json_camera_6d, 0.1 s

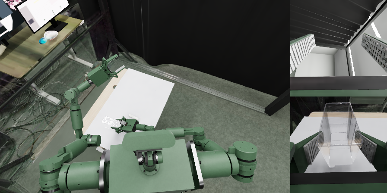R -236 213 1276, -79 2 61, 37 -79 49, 61. L -147 -219 1012, 82 -57 3, -38 -58 -72, 84. Camera 1265, -2 -54 -84
{"right": {"position": [-0.236, 0.213, 1.276], "rotation": [-0.494, -0.611, -0.619, 0.366, -0.791, 0.490], "gripper": 0.061}, "left": {"position": [-0.147, -0.219, 1.012], "rotation": [-0.429, -0.578, 0.694, -0.382, -0.580, -0.719], "gripper": 0.084}}

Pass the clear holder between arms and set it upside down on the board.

{"right": {"position": [-0.236, 0.213, 1.276], "rotation": [-0.494, -0.612, -0.618, 0.366, -0.791, 0.491], "gripper": 0.085}, "left": {"position": [-0.147, -0.219, 1.012], "rotation": [-0.429, -0.578, 0.694, -0.383, -0.580, -0.719], "gripper": 0.085}}
